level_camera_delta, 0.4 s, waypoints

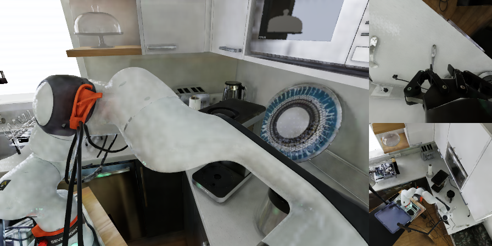R 234 504 102, 30 90 31, -66 -4 75, 54. Camera 601, -1 44 90, 100 2 0

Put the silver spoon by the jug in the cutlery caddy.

R511518495499501495499
